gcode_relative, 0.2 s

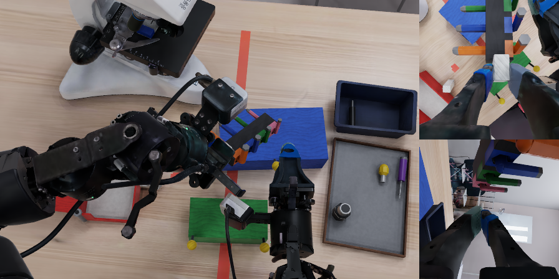R 296 -82 180, 100 5 -8, 7 10 99, 0. L 265 20 226, 29 -39 -87, -63 -76 13, 14. Camera 37 13 890, 35 3 -94, 9 -100 0

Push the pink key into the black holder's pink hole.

T2 G91 G1 X-2.0 Y10.0 Z-6.6 A-0.1 B-1.5 C2.8 S0.0
